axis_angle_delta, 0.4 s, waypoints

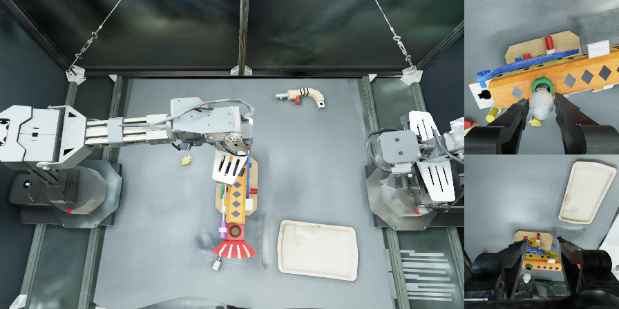R -5 -262 317, 1 30 -95, -100 -4 -3, 35. L 40 19 205, 0 -1 -100, -96 29 0, 25. Camera -146 29 828, 32 1 -95, 1 -100 0

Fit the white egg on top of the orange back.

right position: 0.0 0.0 0.0; rotation: -0.89 -0.40 -0.21 0.6; gripper: 3.6
left position: 0.0 0.0 -1.5; rotation: 0.91 0.39 0.15 0.5; gripper: 0.0
